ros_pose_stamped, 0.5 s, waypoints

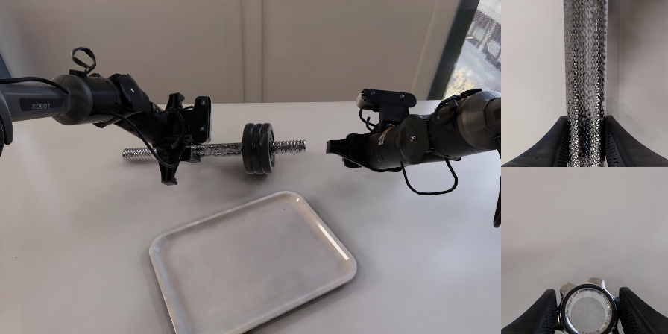R 520 -207 48, 71 11 -69, 1 -99 -15, 46. L 561 98 34, 50 -34 -80, -84 4 -55, 25. Camera -2 -16 460, 77 1 -64, 0 -100 -2
right_pose: {position: {x: 0.5204, y: -0.2068, z: 0.0481}, orientation: {x: -0.919, y: 0.026, z: -0.386, w: 0.071}}
right_gripper: {position: 0.0455}
left_pose: {position: {x: 0.5611, y: 0.0985, z: 0.0340}, orientation: {x: -0.621, y: 0.716, z: -0.309, w: 0.084}}
left_gripper: {position: 0.0247}

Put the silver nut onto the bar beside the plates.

right_pose: {position: {x: 0.5228, y: -0.1921, z: 0.0609}, orientation: {x: -0.904, y: 0.209, z: -0.331, w: 0.169}}
right_gripper: {position: 0.0300}
left_pose: {position: {x: 0.5630, y: 0.0995, z: 0.0351}, orientation: {x: -0.621, y: 0.713, z: -0.312, w: 0.087}}
left_gripper: {position: 0.0000}
